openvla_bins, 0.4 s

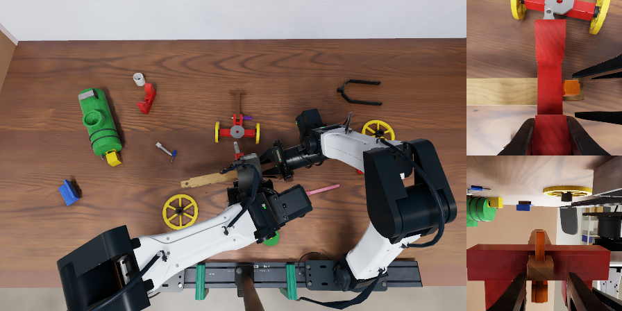R 58 40 725, -92 31 23, 23 92 -32, 25. L 30 66 688, -12 -34 93, 98 -19 6, 20. Camera 794, 0 -34 -94

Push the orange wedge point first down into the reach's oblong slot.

130 127 128 129 129 128 68 129 128 128 128 128 128 12
